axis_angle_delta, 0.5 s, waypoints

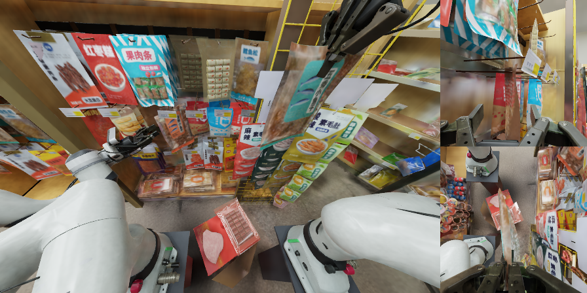R 214 -151 1163, -1 17 -99, 100 5 -1, 4. L 470 361 830, 48 -83 29, -87 -48 8, 70. Camera -61 72 1217, 72 -6 -70, -5 -100 3

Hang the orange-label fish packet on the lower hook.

right position: 0.0 0.0 0.0; gripper: 0.0
left position: 3.1 -6.2 0.1; rotation: -0.05 -0.99 -0.15 0.8; gripper: 6.9
